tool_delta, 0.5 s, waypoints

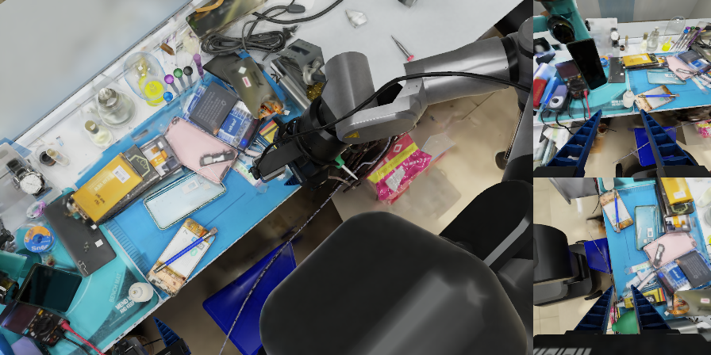R 33 1042 212, -34 91 -22, -52 1 85, 32. L -217 1016 -77, -46 59 66, 82 0 57, 68. Camera 1157, 0 98 19, 100 0 0

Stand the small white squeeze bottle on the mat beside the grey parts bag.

R441505468499500501501 L481506538477483519499
